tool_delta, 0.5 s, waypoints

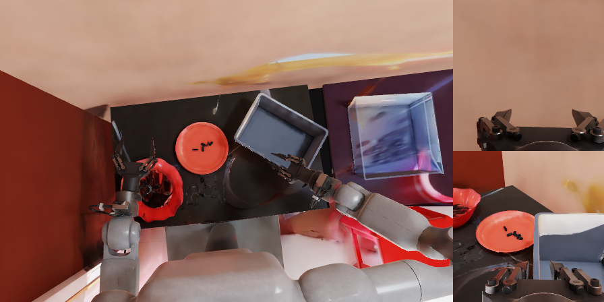R 161 1255 66, -72 55 42, 49 -3 87, 32. L -267 1089 118, 5 26 97, 100 1 -6, 89. Camera 1408, 0 100 7, 100 0 0

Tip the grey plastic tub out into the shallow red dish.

R543502469499499500509
